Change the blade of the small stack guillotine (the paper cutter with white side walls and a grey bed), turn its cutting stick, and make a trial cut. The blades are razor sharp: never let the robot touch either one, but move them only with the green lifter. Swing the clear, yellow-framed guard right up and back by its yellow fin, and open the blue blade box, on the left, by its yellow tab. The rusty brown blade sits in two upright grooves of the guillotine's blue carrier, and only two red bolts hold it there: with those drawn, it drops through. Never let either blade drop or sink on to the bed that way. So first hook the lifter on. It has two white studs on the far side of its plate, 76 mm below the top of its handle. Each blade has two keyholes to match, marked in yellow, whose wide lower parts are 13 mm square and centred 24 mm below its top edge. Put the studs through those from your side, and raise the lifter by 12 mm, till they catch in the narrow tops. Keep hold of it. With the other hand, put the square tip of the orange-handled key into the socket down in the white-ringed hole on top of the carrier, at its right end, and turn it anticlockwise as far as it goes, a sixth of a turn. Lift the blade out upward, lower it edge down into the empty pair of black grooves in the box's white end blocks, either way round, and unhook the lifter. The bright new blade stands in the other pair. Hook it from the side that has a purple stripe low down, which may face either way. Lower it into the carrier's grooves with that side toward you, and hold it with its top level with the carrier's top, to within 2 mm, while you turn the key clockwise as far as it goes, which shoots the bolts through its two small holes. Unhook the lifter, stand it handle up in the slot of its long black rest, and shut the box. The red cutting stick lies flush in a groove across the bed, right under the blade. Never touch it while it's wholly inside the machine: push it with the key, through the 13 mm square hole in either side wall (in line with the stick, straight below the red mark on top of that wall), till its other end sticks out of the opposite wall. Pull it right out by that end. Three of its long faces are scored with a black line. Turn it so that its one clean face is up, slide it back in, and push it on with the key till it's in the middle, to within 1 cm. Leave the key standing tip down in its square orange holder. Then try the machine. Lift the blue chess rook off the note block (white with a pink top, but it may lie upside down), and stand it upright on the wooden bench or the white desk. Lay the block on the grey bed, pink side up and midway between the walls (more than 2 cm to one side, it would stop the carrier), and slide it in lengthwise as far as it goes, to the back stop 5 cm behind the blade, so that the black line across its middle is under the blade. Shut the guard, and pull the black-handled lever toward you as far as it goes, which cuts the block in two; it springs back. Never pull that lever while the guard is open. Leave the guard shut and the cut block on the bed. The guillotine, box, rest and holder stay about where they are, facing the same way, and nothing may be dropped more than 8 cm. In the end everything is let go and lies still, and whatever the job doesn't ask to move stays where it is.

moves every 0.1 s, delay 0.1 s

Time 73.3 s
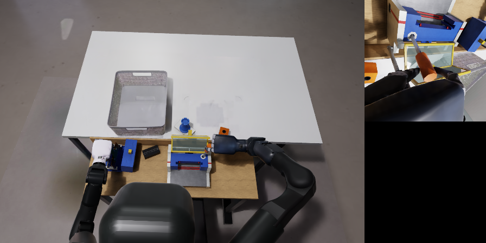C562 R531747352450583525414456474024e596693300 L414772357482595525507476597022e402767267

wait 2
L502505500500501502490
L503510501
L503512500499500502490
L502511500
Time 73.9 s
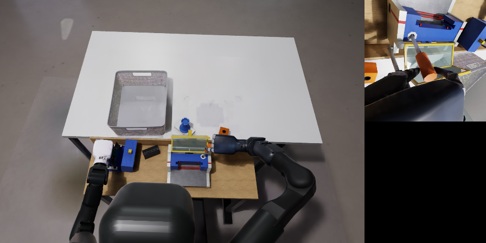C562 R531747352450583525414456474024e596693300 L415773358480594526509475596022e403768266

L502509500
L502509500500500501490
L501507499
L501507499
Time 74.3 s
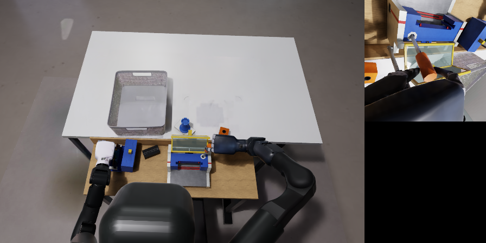C562 R531747352450583525414456474024e596693300 L416777358478594525509476597022e404769265

L501508500
L501507500
L501504500
L500503499
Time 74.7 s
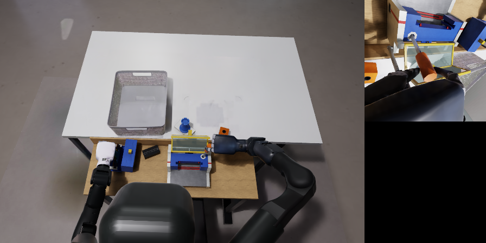C562 R531747352450583525414456474024e596693300 L416778358478594526509475596022e404769264

L499502499
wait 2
L502503500499499501490
L504505500
L505506500
L503506500
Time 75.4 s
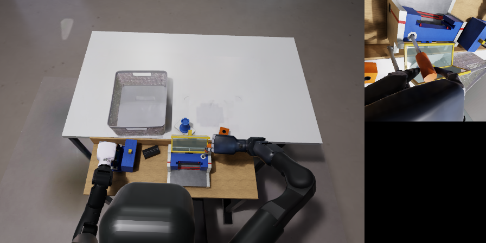C562 R531747352450583525414456474024e596693300 L417779358477594526509476597022e405769264

L502506500
L502506500
L505504499
L507503499e512504500
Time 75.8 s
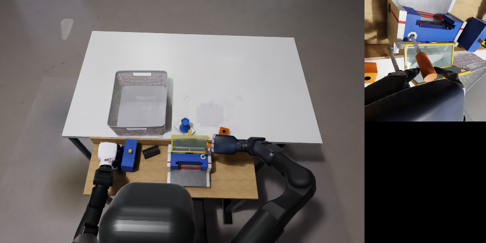C562 R531747352450583525414456474024e596693300 L417780358477594526509475597022e406770264

L507503499e511503500
L506503499
L504503499
L504503499
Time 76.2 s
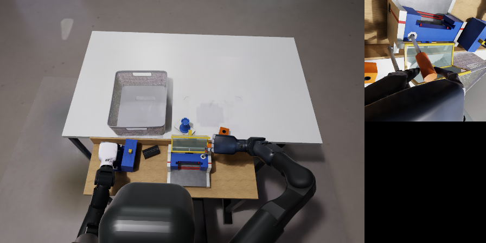C562 R531747352450583525414456474024e596693300 L418780358476594526508475597022e409771264

L504503499
L504503499
L504503500
L503503500
L503503499
L503502499
L503503499
L503502500
L502502500
L502502500
L502502500
L502502500
L502502499
L502502500
L502502500
L502502500
L501502499
L501502499
L505499500
L508496500
L508486500
L500475500
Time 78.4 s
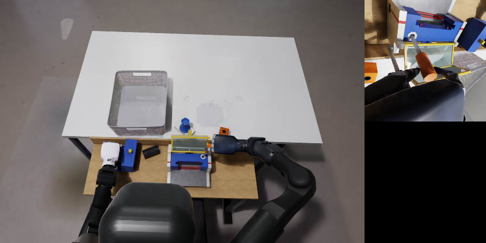C562 R531747352450583525414456474024e596693300 L421781358478594524509477597022e410771265

L494462502
L494452505504500501490
L483460505504499502490
L476471505504498502490
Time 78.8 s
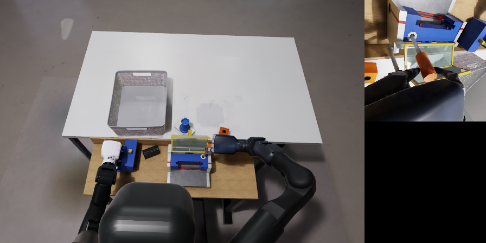C562 R531747352450583525414456474024e596693300 L423772357480595522511480597022e409769269

L474482503503497502490
L477489501503498502490
L480494501503498502490
L481496501502498501490
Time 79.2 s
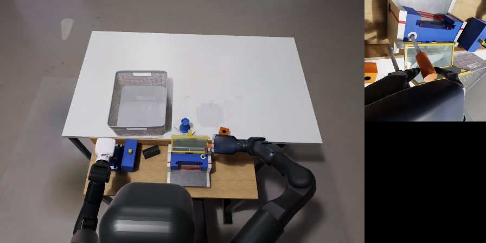C562 R531747352450583525414456474024e596693300 L418768358479595524511478597022e405767271

L483497500
L485498501502498502490
L489500501502498502490
L491501500502498502490
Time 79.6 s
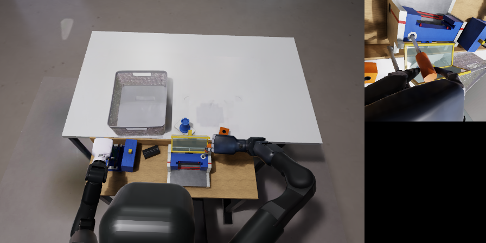C562 R531747352450583525414456474024e596693300 L415769358480595524511478597022e403767270

L491499500502498502490
L490498500501497502490
L490498500501497502490
L490498500501497501490
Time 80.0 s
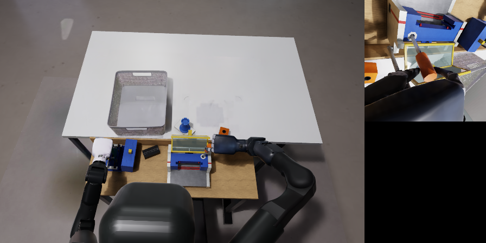C562 R531747352450583525414456474024e596693300 L415769358479595525511476597022e403767269

L491498500501497501490
L491498500
L493498500
L495498500
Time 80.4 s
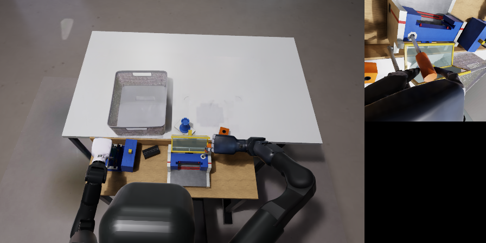C562 R531747352450583525414456474024e596693300 L414769358479594526510476597022e403767269

L497499500
hold
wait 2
L497499500499499499490
L495499500499498498490
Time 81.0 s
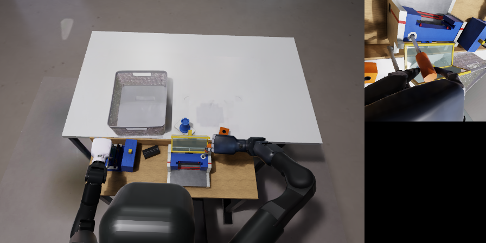C562 R531747352450583525414456474024e596693300 L413769358478594525509477597022e403767269

L496496502
L500496502
L502501501
L502505501
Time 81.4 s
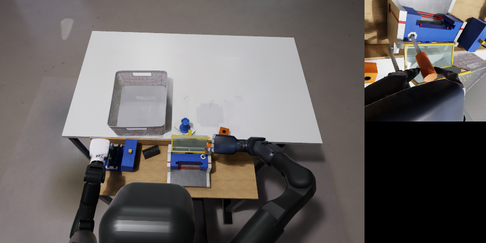C562 R531747352450583525414456474024e596693300 L411770358478595523507478597022e402767269

L503508501
L504511501
L504511501
L504510501
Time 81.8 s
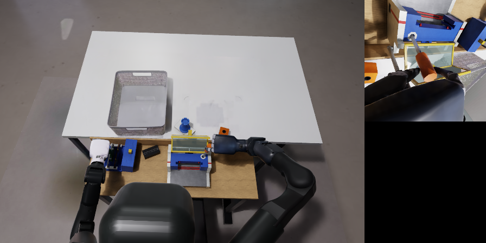C562 R531747352450583525414456474024e596693300 L411773358478595523507478597022e403768267

L503508501
L503506501
L502505501
L502505501
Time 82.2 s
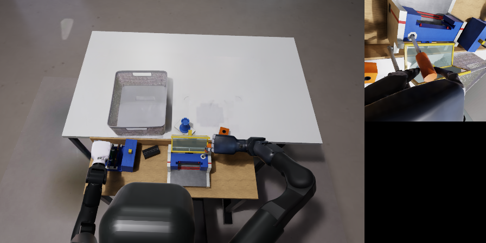C562 R531747352450583525414456474024e596693300 L411777358479595523507478597022e404769265

L502505501
L503502501
L503499502
L502497502
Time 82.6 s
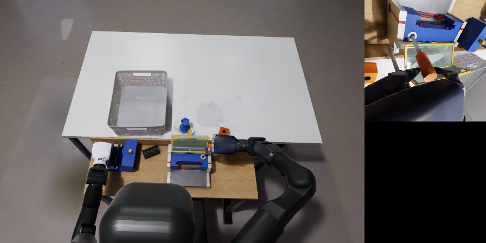C562 R531747352450583525414456474024e596693300 L411780357479595523507478597022e404769264

L502497502
L502497502
L503497502
L502497502
L502498501
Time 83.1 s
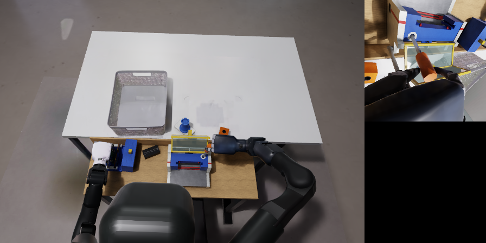C562 R531747352450583525414456474024e596693300 L411780358479595523507478597022e404769264

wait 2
L500501501
L499503502
L499503503
L499504503
L500502502
hold
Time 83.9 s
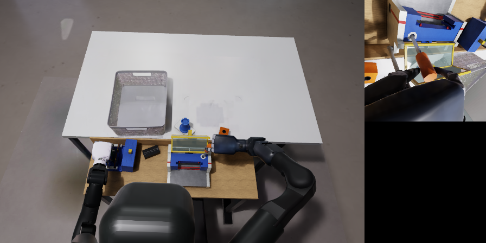C562 R531747352450583525414456474024e596693300 L411781358479595523507477597022e404769264

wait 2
L498500501
L496500501
L493500500
L493501499
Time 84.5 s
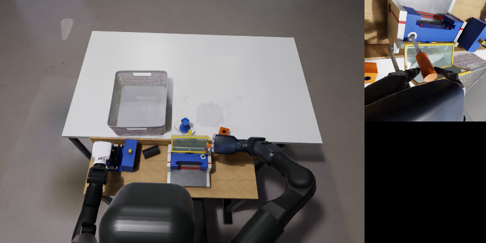C562 R531747352450583525414456474024e596693300 L411781359479595524507477597022e404769264

L492501499
L492500500
L494500500
L494500500
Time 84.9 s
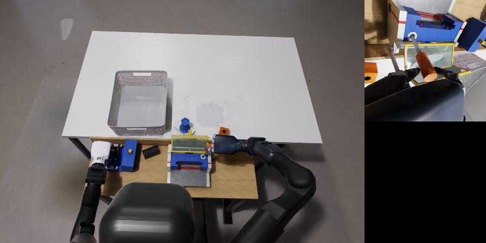C562 R531747352450583525414456474024e596693300 L410781359480595524507477597022e403768264

L495500500
L495500500
L496500499
L496500499
L496500500
L497500500
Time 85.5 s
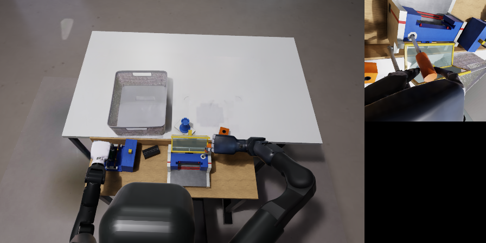C562 R531747352450583525414456474024e596693300 L410781359480595524508477597022e403768264

hold
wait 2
L499500499
L499499498
L499500498
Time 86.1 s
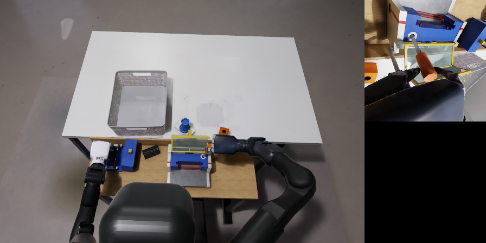C562 R531747352450583525414456474024e596693300 L409781359480595524508477597022e402768264

hold
L501500499
L500500499
L499500499
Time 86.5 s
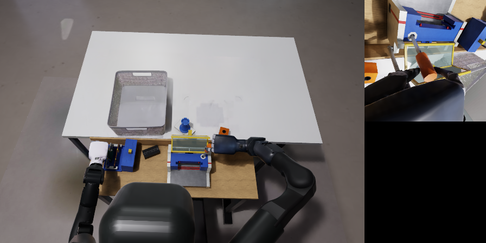C562 R531747352450583525414456474024e596693300 L407780359479595524507477597022e402768264

L498500500
L498501500
hold
hold
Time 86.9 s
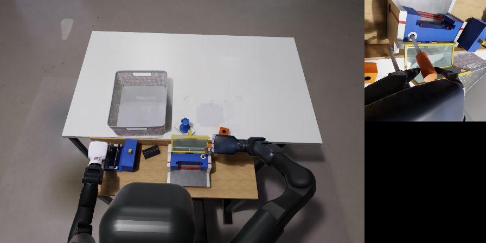C562 R531747352450583525414456474024e596693300 L407780359480595524508477597022e401768264

hold
L500498499
L500496500
L500494501
L500494501
L500491501
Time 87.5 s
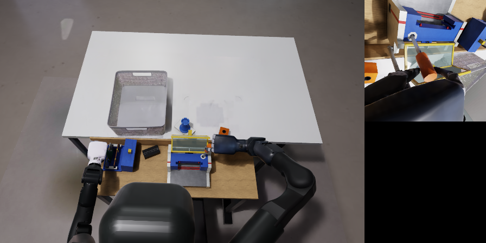C562 R531747352450583525414456474024e596693300 L406780358479595523507478597022e400768264

L500488501
L501482501
L502478501
L504483502
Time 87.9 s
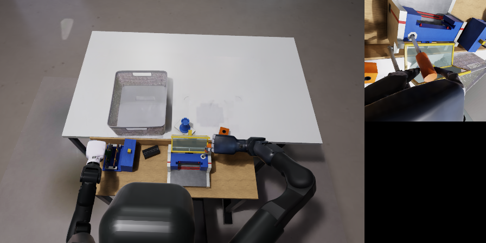C562 R531747352450583525414456474024e596693300 L405777358479595522506479598022e400767265

L504490503
L506496502
L506497501
L506497501
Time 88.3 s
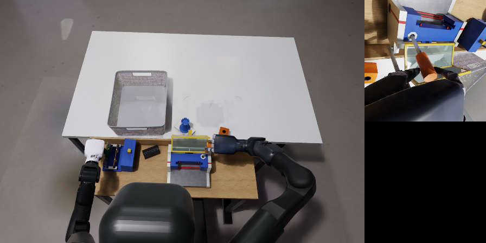C562 R531747352450583525414456474024e596693300 L405774358478595522506479597022e399766266

L506498501
L505499501
L504499501
L503499500
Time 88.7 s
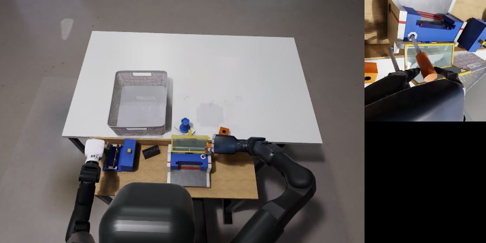C562 R531747352450583525414456474024e596693300 L405773358478595523506478597022e399766267

hold
hold
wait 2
L500492500
L500483500
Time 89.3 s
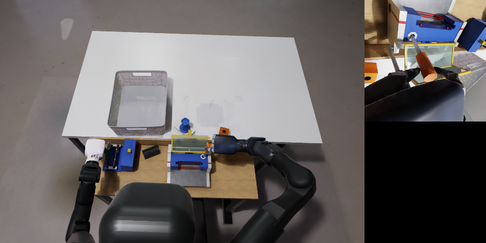C562 R531747352450583525414456474024e596693300 L406773358479595523507478597022e399766267

L500466502
L498454502
L501446503502502501490
L505446503503504501490
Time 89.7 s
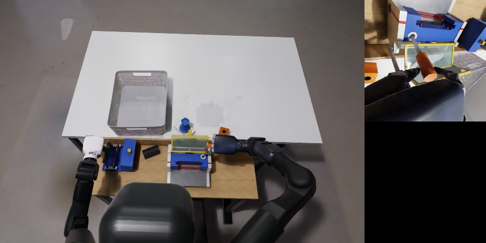C562 R531747352450583525414456474024e596693300 L407762357480596521507481598022e397763273

L517457501503509501490
L527470499503514501490e483481515
L523482498502512501490e482483508
L522486497501512502490
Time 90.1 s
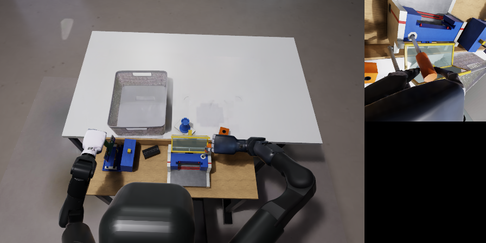C562 R531747352450583525414456474024e596693300 L415748357484595525521478595022e392756281

L527486496501514501490
L523488497501511501490e486484508
L524490497501511501490e484482508
L528489496501514502490
